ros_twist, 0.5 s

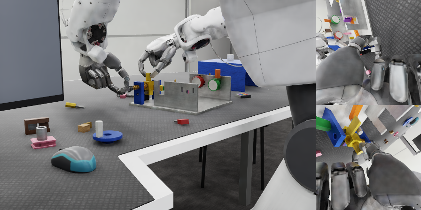R 487 22 96, -5 50 -87, -100 -9 0, 14, tips -48 -85 193, -47 -107 193, -28 -79 94, -8 -80 88, 11 -86 81. L 475 135 65, -66 -41 -63, 66 10 -74, 12, tips -45 88 187, -46 112 189, -26 85 90, -5 87 85, 13 92 75. Camera -397 926 251, 67 -72 -20, -73 -68 0

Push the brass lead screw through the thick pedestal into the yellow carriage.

right_twist: {linear: {x: 0.000, y: 0.000, z: 0.000}, angular: {x: 0.00, y: 0.00, z: 0.00}}
right_gripper: {position: 0.031}
right_thumb: {thumb_x: -0.008, thumb_y: 0.016, thumb_z: 0.006}
right_index: {index_x: -0.005, index_y: -0.014, index_z: 0.005}
right_middle: {middle_x: 0.000, middle_y: 0.000, middle_z: 0.000}
right_ring: {ring_x: 0.000, ring_y: 0.000, ring_z: 0.000}
right_little: {little_x: 0.000, little_y: 0.000, little_z: 0.000}
left_twist: {linear: {x: 0.000, y: 0.001, z: 0.000}, angular: {x: 0.00, y: 0.00, z: 0.00}}
left_gripper: {position: 0.000}
left_thumb: {thumb_x: 0.000, thumb_y: 0.000, thumb_z: 0.000}
left_index: {index_x: 0.000, index_y: 0.000, index_z: 0.000}
left_middle: {middle_x: 0.000, middle_y: 0.000, middle_z: 0.000}
left_ring: {ring_x: 0.000, ring_y: 0.000, ring_z: 0.000}
left_little: {little_x: 0.000, little_y: 0.000, little_z: 0.000}
